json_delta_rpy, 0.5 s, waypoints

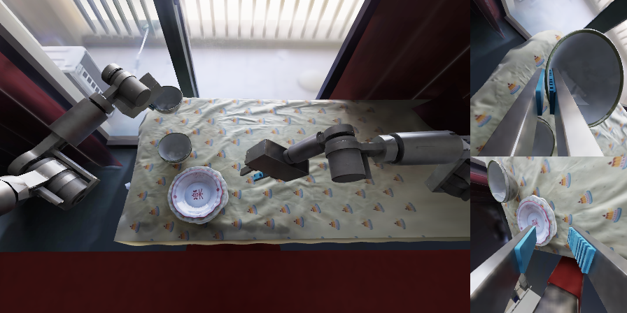R 303 -53 187, 9 50 -86, -14 -85 -51, 40. L 598 311 163, 46 8 -88, 64 -72 26, 6. Base. Head 0 62. Camera 61 0 767, 47 -1 -89, 0 -100 1

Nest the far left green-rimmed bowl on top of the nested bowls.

{"right": {"position": {"x": 0.5, "y": 0.3, "z": 0.5}, "rotation": {"roll": 0.1, "pitch": 0.0, "yaw": 0.0}}, "left": {"position": {"x": -1.3, "y": 0.1, "z": 5.5}, "rotation": {"roll": -0.3, "pitch": -0.2, "yaw": 0.1}, "grip": 0.00}, "base": {"forward": -0.1, "left": 0.0, "turn_left": 0.0}, "head": {"pan": 0.0, "tilt": -0.2}}
